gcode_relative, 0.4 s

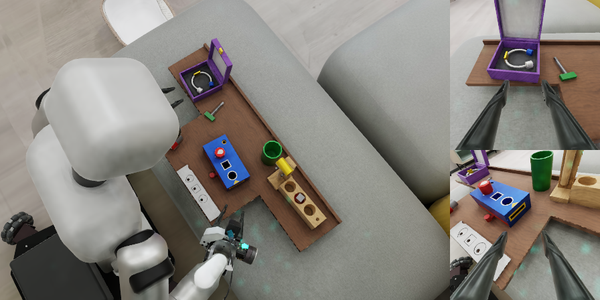R 209 -149 104, 71 60 -37, 60 -79 -14, 41. L 243 205 106, 94 3 -33, 4 -100 3, 41. Camera 101 -280 1145, 16 26 -95, 85 -53 0

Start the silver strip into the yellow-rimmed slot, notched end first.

T1 G91 G1 X-19.8 Y33.5 Z-0.9 A-9.1 B2.3 C24.9 S41.2
T2 G91 G1 X-0.3 Y0.3 Z0.0
